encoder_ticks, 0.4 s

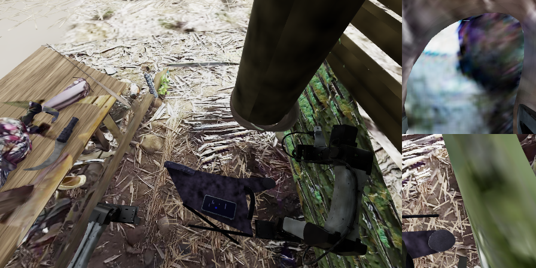R joints -12 76 98 -85 -7 -11, 271 -436 703, 47 3 -88, 3 -100 -2, 98. L joints 171 182 93 5 -14 -64, -373 414 25, -13 -22 -97, -83 55 -1, 80. Camera -94 -20 1378, 52 4 -85, 10 -99 2
1914,2918,3164,1085,1968,1918,98,3998,4118,3102,2106,1893,1318,80

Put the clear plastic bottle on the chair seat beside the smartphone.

1914,2918,3164,1085,1968,1918,98,3999,4084,3076,2106,1901,1319,39
